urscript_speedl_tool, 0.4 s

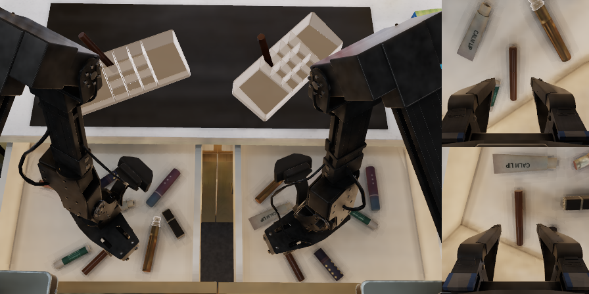R 149 893 194, -13 99 3, 90 10 43, 45. L -193 893 198, 0 100 0, 73 0 -69, 44. Camera 810, 2 92 39, 100 -2 0

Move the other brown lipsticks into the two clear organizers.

speedl(in_tool([0.000, -0.004, 0.087, 0.02, -0.01, -0.03]), a=5) # right
rq_move(137) # right
speedl(in_tool([-0.002, -0.002, 0.092, 0.00, -0.01, -0.02]), a=5) # left
rq_move(140) # left
